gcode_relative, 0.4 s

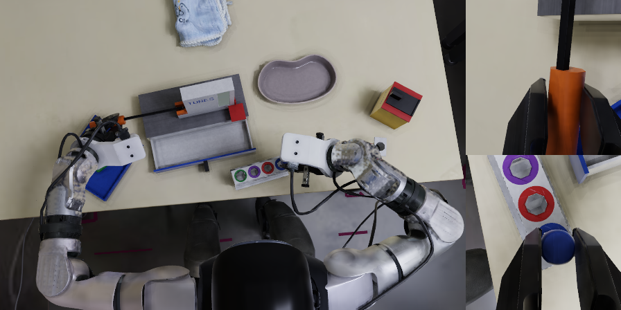R 219 -85 101, 12 63 -77, 98 -20 -1, 16. L 331 260 74, 69 -29 -66, -71 -10 -70, 18. Camera 114 31 921, 15 -1 -99, -7 -100 0

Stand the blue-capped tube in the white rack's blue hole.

T1 G91 G1 X0.4 Y-0.4 Z-8.3 A0.0 B0.0 C0.0 S0.0
T2 G91 G1 X0.0 Y0.0 Z0.0 A0.0 B0.0 C0.0 S0.0
